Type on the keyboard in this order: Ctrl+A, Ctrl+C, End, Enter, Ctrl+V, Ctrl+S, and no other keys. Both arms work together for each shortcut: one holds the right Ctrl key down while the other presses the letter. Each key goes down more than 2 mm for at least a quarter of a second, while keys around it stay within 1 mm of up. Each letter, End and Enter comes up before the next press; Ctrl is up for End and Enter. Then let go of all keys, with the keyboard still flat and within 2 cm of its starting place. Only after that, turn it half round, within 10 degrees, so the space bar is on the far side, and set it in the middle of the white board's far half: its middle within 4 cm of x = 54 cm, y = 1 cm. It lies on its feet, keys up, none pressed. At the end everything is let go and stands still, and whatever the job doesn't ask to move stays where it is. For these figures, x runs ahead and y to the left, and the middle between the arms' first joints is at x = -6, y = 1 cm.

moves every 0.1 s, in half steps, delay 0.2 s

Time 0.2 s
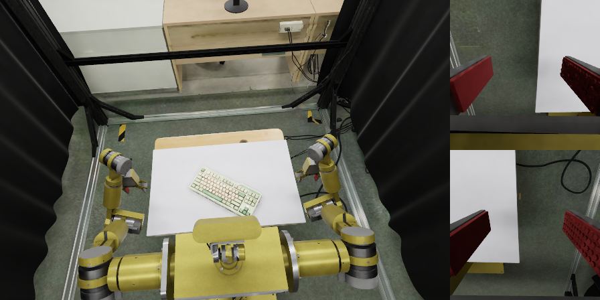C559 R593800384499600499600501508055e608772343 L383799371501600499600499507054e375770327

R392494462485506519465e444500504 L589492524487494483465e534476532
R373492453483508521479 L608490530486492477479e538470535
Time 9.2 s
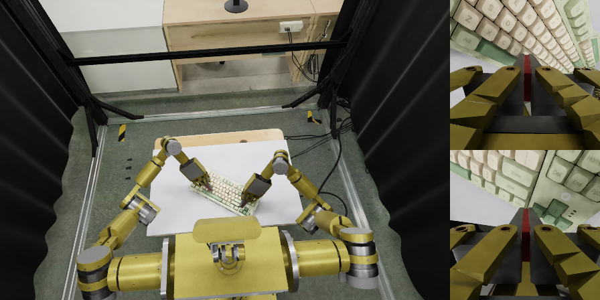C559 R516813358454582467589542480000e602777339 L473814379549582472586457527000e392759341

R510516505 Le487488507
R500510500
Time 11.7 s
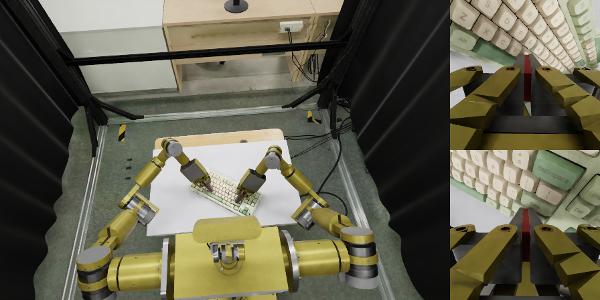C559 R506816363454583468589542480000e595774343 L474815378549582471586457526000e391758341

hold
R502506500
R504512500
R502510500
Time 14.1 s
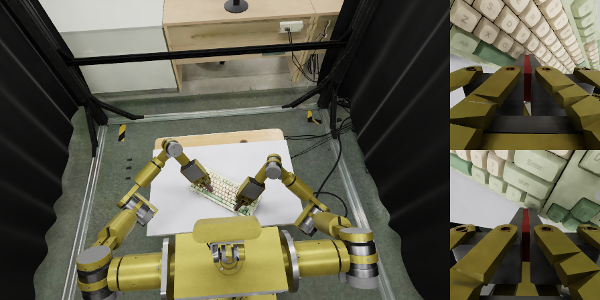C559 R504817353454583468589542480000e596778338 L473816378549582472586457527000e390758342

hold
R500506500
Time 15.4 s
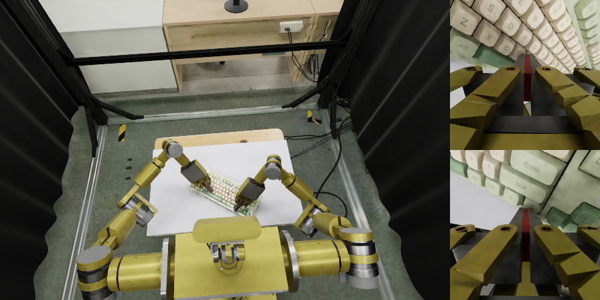C559 R504819353454582468589542480000e596779338 L473818379550582472586457527000e389758341

hold
hold
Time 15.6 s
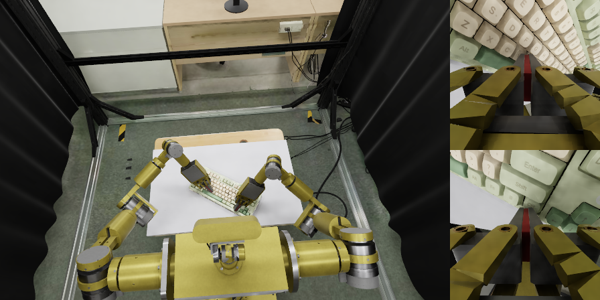C559 R504819353454582468589542480000e596779338 L473819379550582472586457527000e389758341

L500484498
L500466498
L485470521
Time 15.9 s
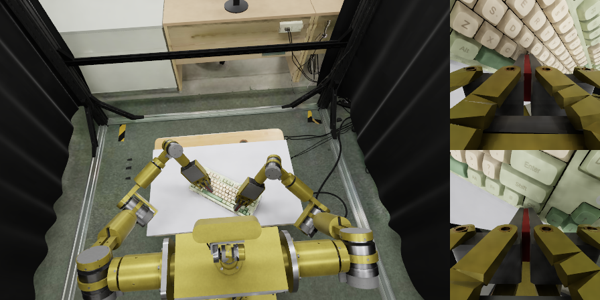C559 R504819353454582468589542480000e596779338 L474818378550582472586457527000e389758341

L467480542
L463496548
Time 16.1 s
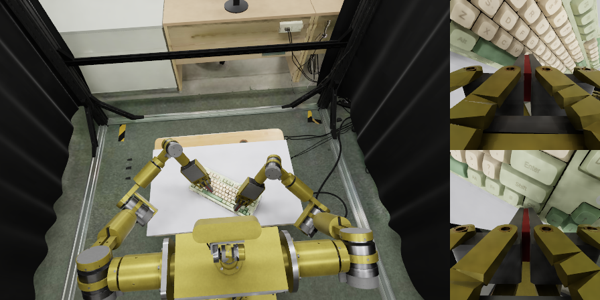C559 R504819353454582468589542480000e596779338 L472815380550582471586457526000e389756343

L465510548
L480514527
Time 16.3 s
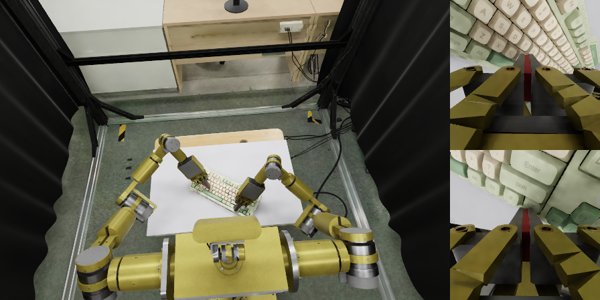C559 R504819353454582468589542480000e596779338 L467814385549582471587457526000e389752345

L496514506
L500508500
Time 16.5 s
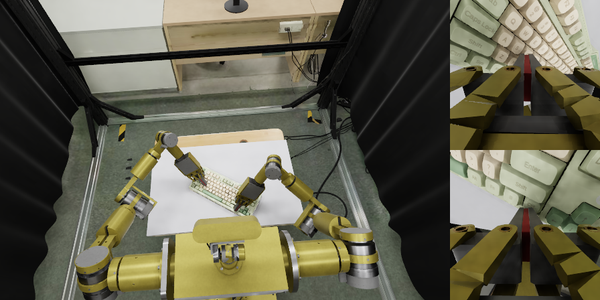C559 R504819353454582468589542480000e596779338 L465816388549582471587458527000e389750346

hold
hold
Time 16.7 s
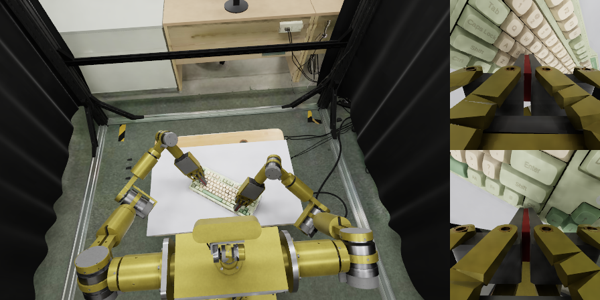C559 R504819353454582468589542480000e596779338 L465816388549582472586457527000e389749346

hold
hold
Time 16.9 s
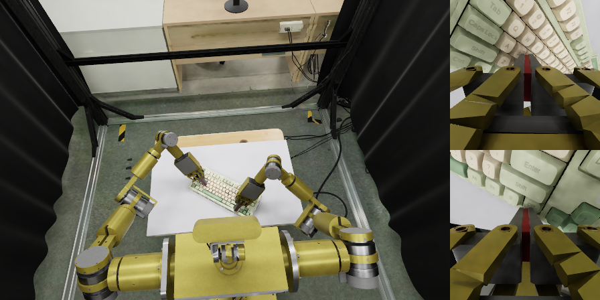C559 R504819353454582468589542480000e596779338 L465816388549582472586457527000e390750346

L504506498
L506512498
L502510498
L500506498
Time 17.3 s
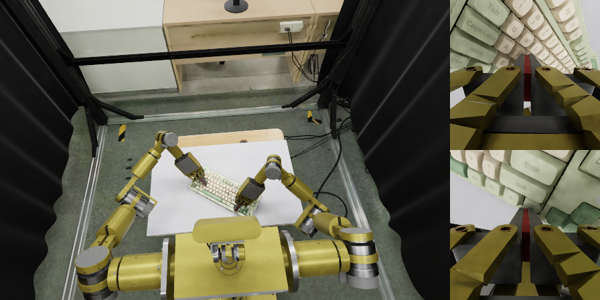C559 R504819353454582468589542480000e596779338 L466817389550582472586457527000e390750346

L500506500
L500504500
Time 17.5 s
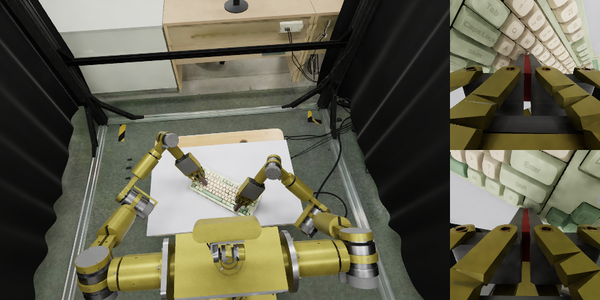C559 R504819353454582468589542480000e596779338 L466818388550582472586457527000e390750346

hold
hold
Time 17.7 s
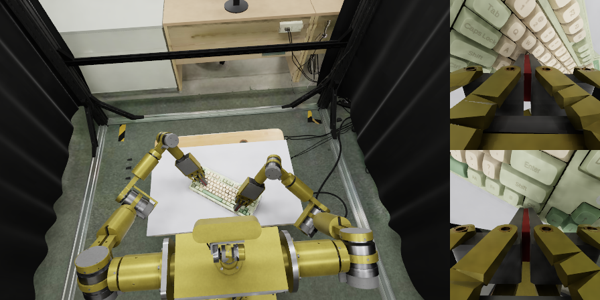C559 R504819353454582468589542480000e596779338 L466818389550582472586457527000e390750346

L500484500
L500466500
R500484500 L502472494502504502500
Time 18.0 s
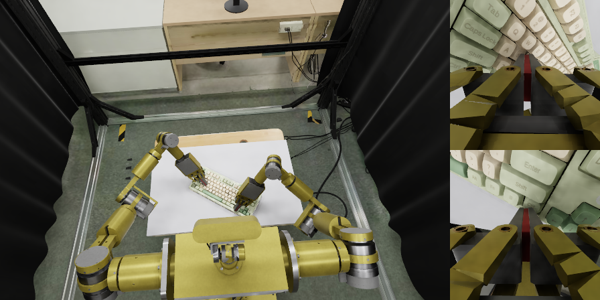C559 R504819353454582468589542480000e596779338 L466818388550582472586457527000e390750346

R500466500 L507480488504510502500
R502464506500502494500 L518480467510520505500
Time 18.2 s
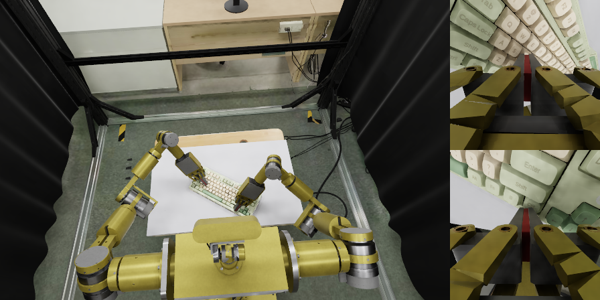C559 R505818353454583468589541480000e596778338 L466814388549582471587457525000e390749346

R503468510501504490500 L530480450515528509500
R515460537502508478500 L538484437517532511500
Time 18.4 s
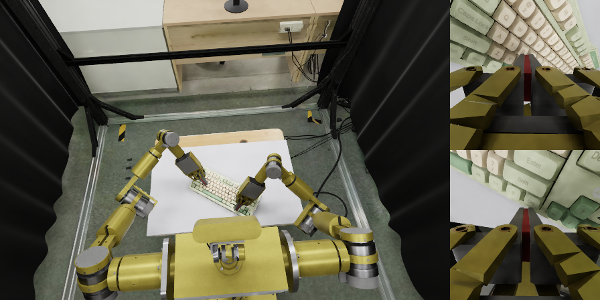C559 R505814354455584468589539479000e595776340 L468812385545584472589458518000e391749346

R530452564502512464500 L541490429519536511500
R536458585505514460500 L545496427519538511500e530506500
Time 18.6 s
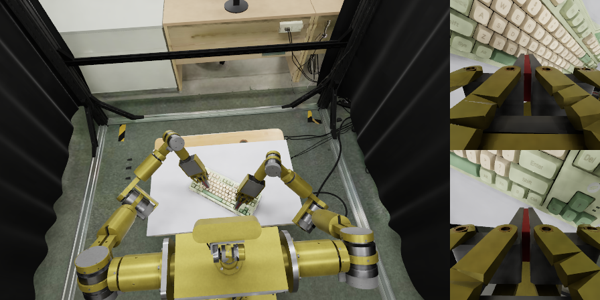C559 R507811357462587469592532476000e592771345 L471810378538588472592462504000e393750346

R540470593505516458500e463390570 L545500427519536511500
R542486595503516456500e460386559 L545506429519536511500
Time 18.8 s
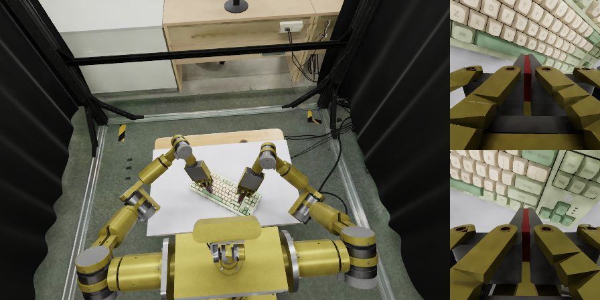C559 R511806366474592472594518471000e587761353 L476810370530592474593466488000e396751346

R545496597503516456500 L547512431519536511500
R540518587503516458500 L544522441517532509500e568528479
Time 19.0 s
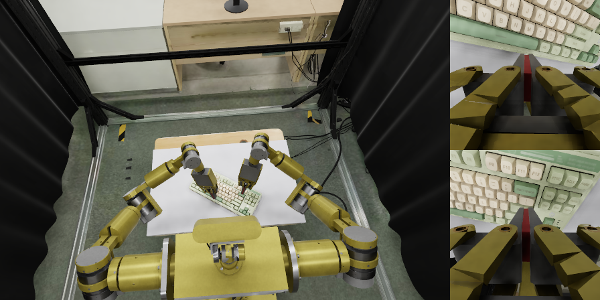C559 R516805376489596474594501465000e582750359 L481810362522595478592472473000e401751346

R535536579503514458500 L542530449515530509500e570536469
R521550550502508474500 L539538463506516504500
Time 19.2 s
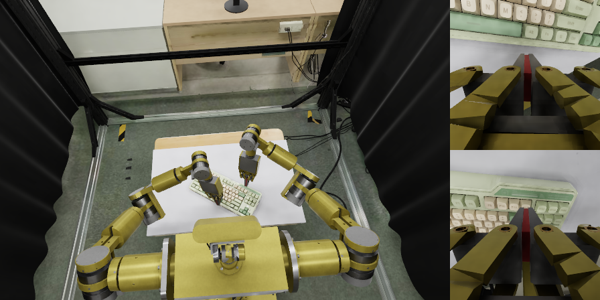C559 R521807386502597475590487459000e574738361 L485813356515597482589479460000e407753344

R508558523501504488500 L529544480
R504556504 L514538495
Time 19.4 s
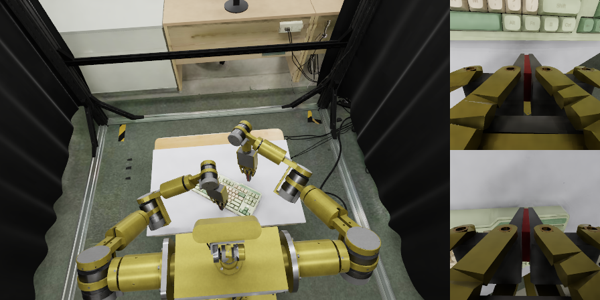C559 R523812392512596476587478456000e566732361 L490817352512598484586482452000e413756341

R498544494 L508530503e520530473
R496530494 L506520504e522530473
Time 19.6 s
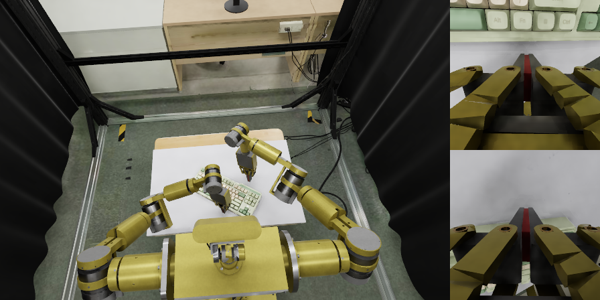C559 R524818393514596476586476455000e563731360 L491821351512598484586482453000e415759339

R498518494 L508514499
R498508498 L502506500
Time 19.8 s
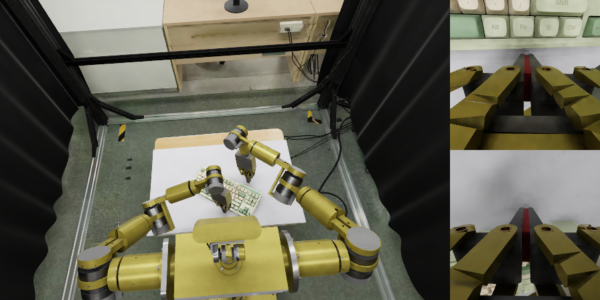C559 R524822393514596476586476455000e562731359 L492824352512598484586482452000e416761338

hold
Re502508498
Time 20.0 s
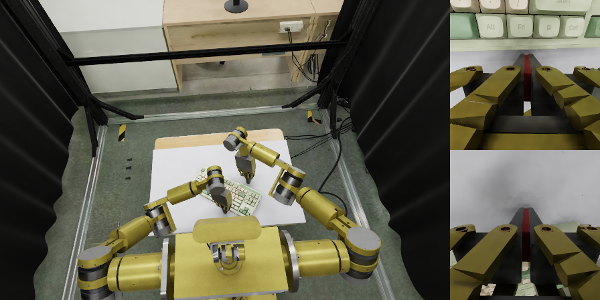C559 R523823392514596475586476455000e562732359 L492824352511598484586482452000e417762337

Re502510498
R498504496 L502504504
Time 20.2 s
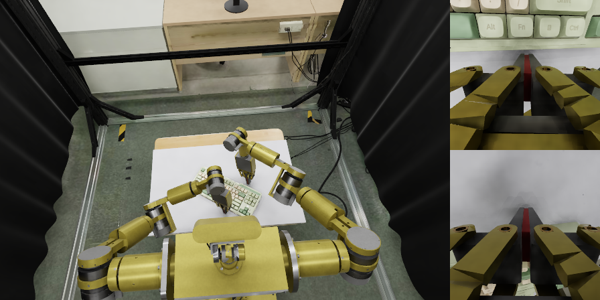C559 R523823392514596475586476455000e562732359 L492824352511598484586482452000e417762337

R497508492 L503508508
R497506492 L504506506
R496502494 L504502506e513508491
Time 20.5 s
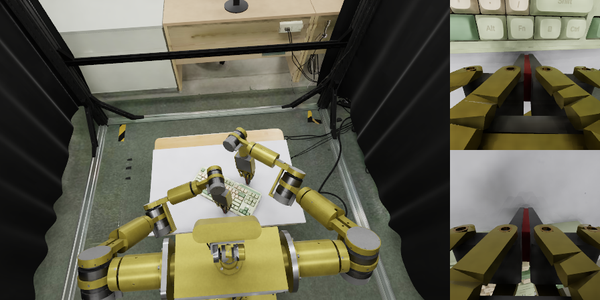C559 R522824391514596476586476456000e562732359 L492826353511598484586482452000e417762337

R496500494 L504500506e515508489
R496500494 L506498502
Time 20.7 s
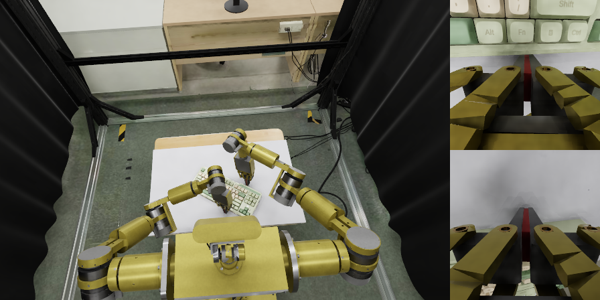C559 R522824391514596476586476456000e562733359 L493826354511598484586482452000e418762336

R498498496 L504496504
R498496496 L504496506
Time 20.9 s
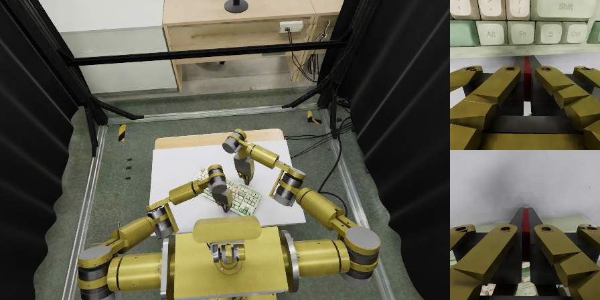C559 R522824390514596476586476455000e562734359 L493826354511598484586482453000e419762336

R498496496 L502496504
R498494496 L502494504
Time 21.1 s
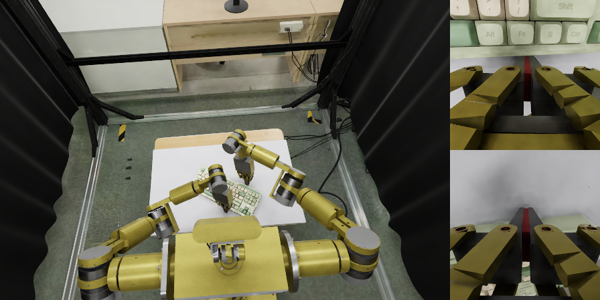C559 R522823390514596476586476455000e563734359 L493826354511598483586482453000e420762336

R498492496e502510498 L502492504
R498490498e500508498 L502488502
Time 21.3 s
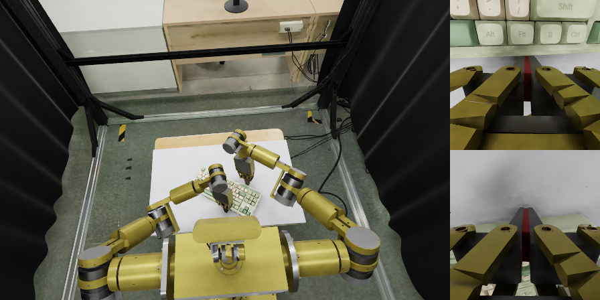C559 R522823390515596476586476455000e563735359 L493825354511598483586482453000e420761336

R494486498 L502484502
R498482498 L502480502
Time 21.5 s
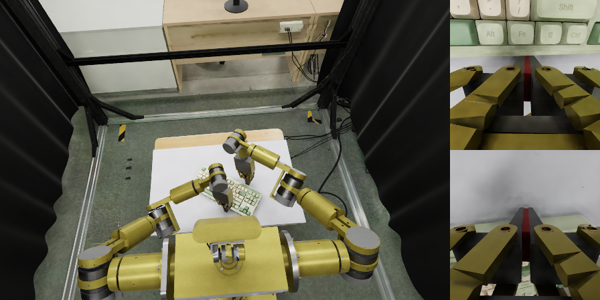C559 R523822390515596476586475455000e563735359 L493824354511598483586482452000e420761336

R498488500 L502488502
L502496502
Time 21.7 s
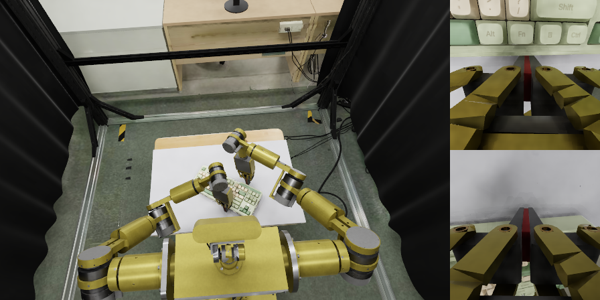C559 R523820390515596477586475454000e563735359 L493822354511598483586482452000e421760337

hold
hold
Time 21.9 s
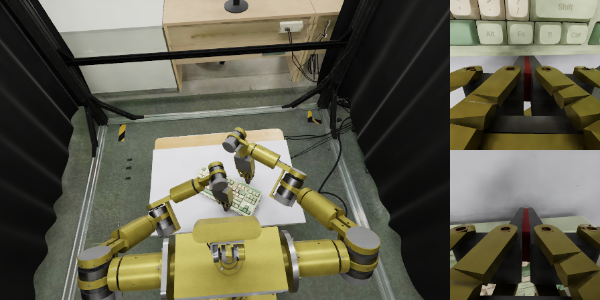C559 R523820390515596476585475454000e563735359 L493822354511598483586482452000e421760337

hold
R498498496500502502500 L500500502
R496496494 L496500504500504500500
R497498492498508500500 L490498505500508500500
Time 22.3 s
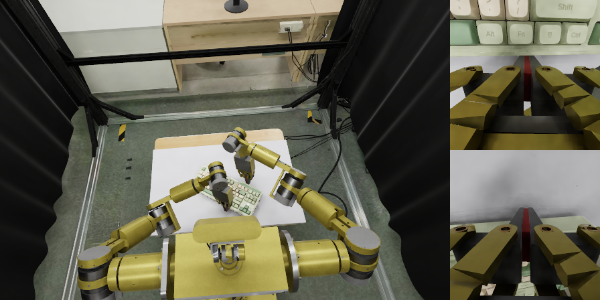C559 R523819390515596477585476454000e564735359 L493822354511598483586482452000e421760337

R495498490498512498500 L485498507502512500500
R493498485498514500500 L477500508502516502500
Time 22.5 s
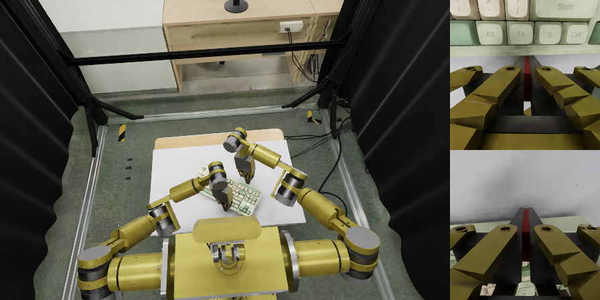C559 R522819389514596476584475451000e564735359 L492822354510598482585482450000e420760337

R491500483498520500500 L473500510502520502500
R489500483498524500500 L469498514502524502500
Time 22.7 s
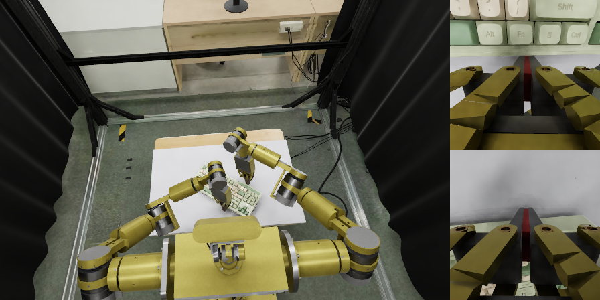C559 R522819388514596475580474446000e565736359 L490822355508598482581483444000e419759338

R487500479498524500500 L467498518502526502500
R487500479498524500500 L465500520504528502500
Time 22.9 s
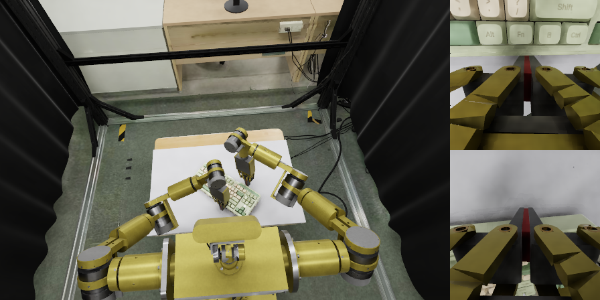C559 R521819386512596473574474439000e566738359 L486822356506598482576484437000e418758339

R485500479496526500500 L465500520504528502500e492500501
R483500479496528500500e512506503 L465498520504528502500e494502500
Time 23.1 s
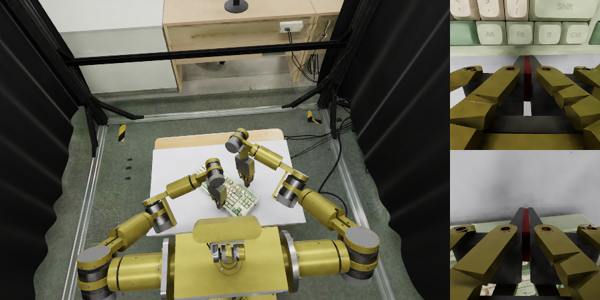C559 R520819384510595472568473432000e567740359 L482822358503598482569485429000e416757340

R481500479496528498500e514506503 L469498520502528502500
R481500481496528498500 L466500524502530502500
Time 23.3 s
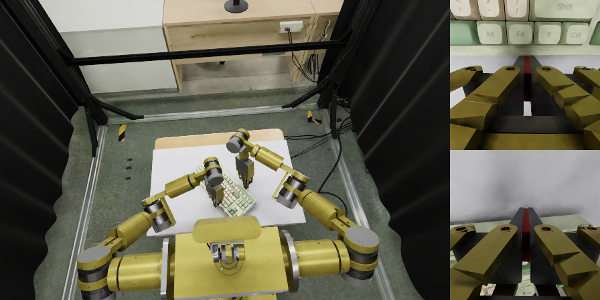C559 R519819382507595469559472425000e568741359 L477822360500599483560487421000e415756341

R477498478498528500500 L466498528504530500500
R475498478498528500500 L468498530504530500500
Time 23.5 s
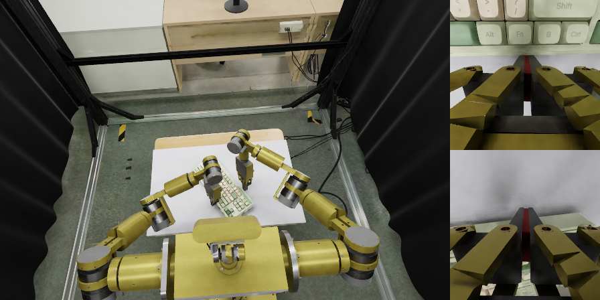C559 R517819380504595468550470419000e569742359 L474822363497599484551488415000e413755342

R473500478496530502500 L468498532504532502500e496500500
R473500480496532502500e516512501 L470498534504534502500e500504498
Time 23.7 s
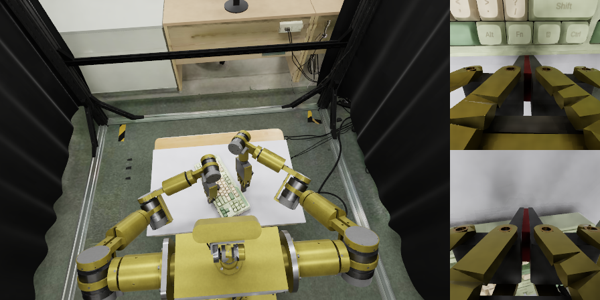C559 R515819377501594467540469414000e570745358 L470822366495599486540489409000e412754343

R471500482496530500500e516508501 L476500532504532500500
R471498486496530500500 L473498536504534500500
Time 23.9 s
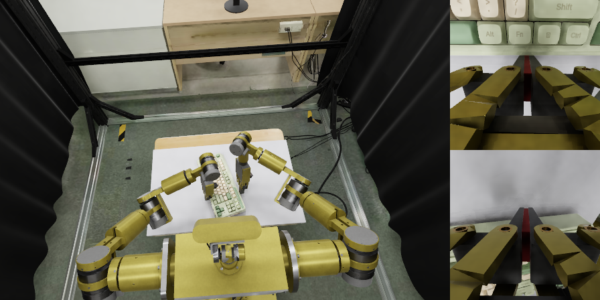C559 R512819375497594466528468409000e572746358 L466822370492599488528491404000e411754343

R467498484496534502500 L473498538504536500500
R465500484496534502500 L477498543504534500500e496498502
